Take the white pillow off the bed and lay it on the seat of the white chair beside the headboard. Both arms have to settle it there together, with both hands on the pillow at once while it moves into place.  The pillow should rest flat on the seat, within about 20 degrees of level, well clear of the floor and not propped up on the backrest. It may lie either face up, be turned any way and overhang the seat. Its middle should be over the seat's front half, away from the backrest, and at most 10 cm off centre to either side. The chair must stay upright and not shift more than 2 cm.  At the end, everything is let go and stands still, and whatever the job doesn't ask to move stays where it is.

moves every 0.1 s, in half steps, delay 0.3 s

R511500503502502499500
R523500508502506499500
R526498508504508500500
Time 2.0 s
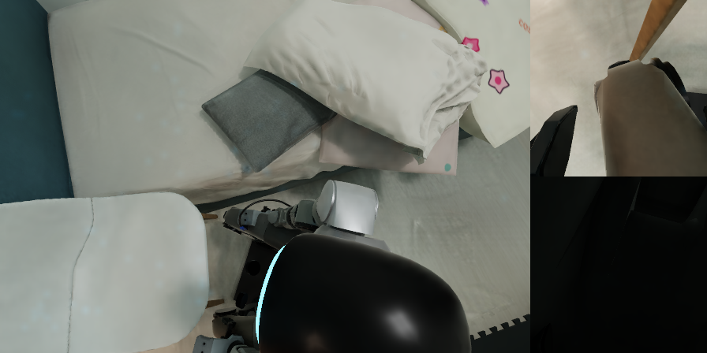C573 R493732275457590494513513598078e527646274 L465726195448584515520495598078e504644193

R519496510503508501500
R520496511504508500500
R524496509503508501500
R527496510504510500500
R527498510503510501500
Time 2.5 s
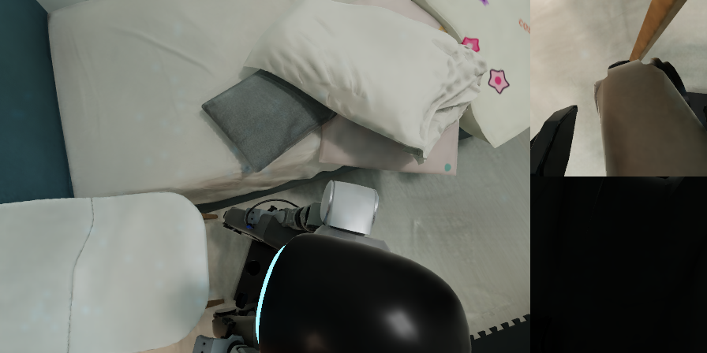C573 R499732276458591498517510598078e534647272 L465726195448584515520495598078e504644193

R526498513504510500500
R527498510503508501500
R528496512504510500500
R526498508503508501500
R525498511504510500500
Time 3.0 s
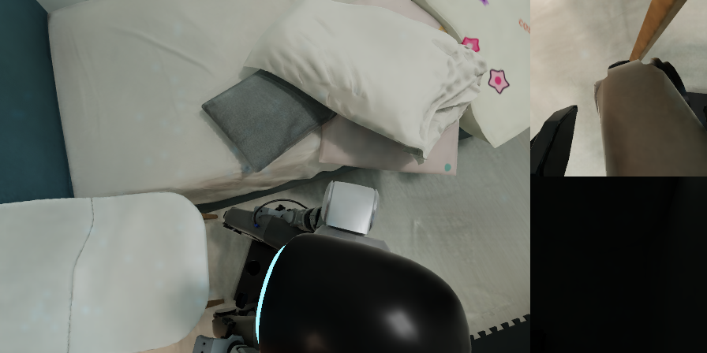C573 R506732278459591503523507597078e540646271 L465726195448584515520495598078e504644193

R528498509503510501500
R535498512503510498500
R531498510504510500500
R530498513504510500500
R533498513504510500500
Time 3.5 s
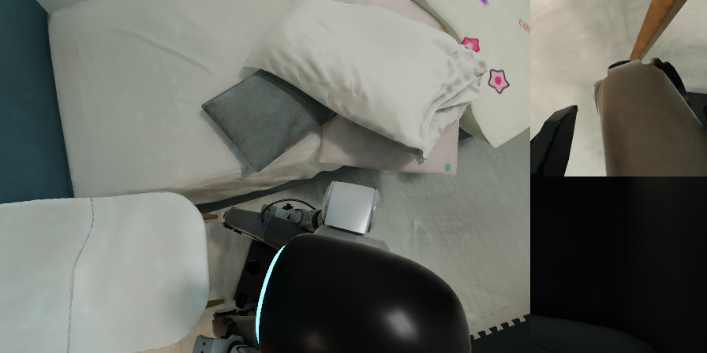C573 R512732279460591507528504596078e544646270 L465726195448584515520495598078e504644193

R536498511503510498500
R535498512503510498500
R535496512503510498500
R533494513504510500500
R536494514506510499500
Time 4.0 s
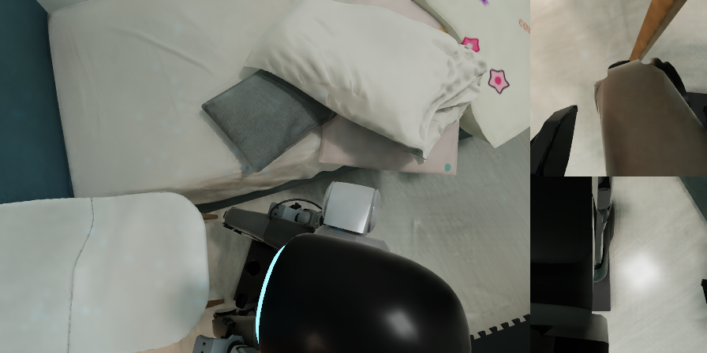C573 R518731281461591512534502594078e547645269 L465726195448584515520495598078e504644193

R536494514506508499500
R537492513505508497500
R537492513505508497500
R537492516505510497500
R533494513505510497500
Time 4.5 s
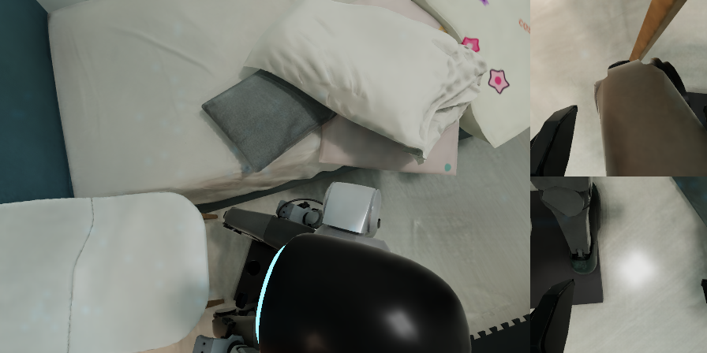C573 R525730283463591517539498592078e550643268 L465726195448584515520495598078e504644193

R535490512506508499500
R536488511506508499500
R536486511505508497500
R536484514505508497500
R536486511505508497500
